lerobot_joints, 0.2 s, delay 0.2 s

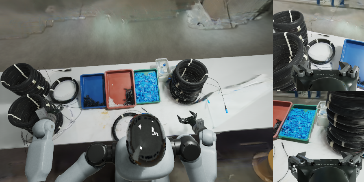R joints -121 73 72 135 21 -32 -37, 302 -350 187, 79 20 -57, 24 -97 0, 102. L joints 158 -40 -123 -125 -105 41 -20, 365 577 360, 74 24 -63, 31 -95 0, 92. Camera -117 31 1371, 48 -2 -88, -8 -100 -2
{"right_j1.pos": -120.7, "right_j2.pos": 73.4, "right_j3.pos": 71.7, "right_j4.pos": 134.6, "right_j5.pos": 20.7, "right_j6.pos": -31.9, "right_j7.pos": -36.8, "right_grip.pos": 100, "left_j1.pos": 158.0, "left_j2.pos": -40.2, "left_j3.pos": -123.1, "left_j4.pos": -125.1, "left_j5.pos": -104.6, "left_j6.pos": 40.7, "left_j7.pos": -20.3, "left_grip.pos": 90}

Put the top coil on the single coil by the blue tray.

{"right_j1.pos": -120.7, "right_j2.pos": 73.4, "right_j3.pos": 71.7, "right_j4.pos": 134.6, "right_j5.pos": 20.7, "right_j6.pos": -31.9, "right_j7.pos": -36.8, "right_grip.pos": 100, "left_j1.pos": 161.4, "left_j2.pos": -37.6, "left_j3.pos": -129.1, "left_j4.pos": -119.5, "left_j5.pos": -114.1, "left_j6.pos": 41.5, "left_j7.pos": -30.3, "left_grip.pos": 85}
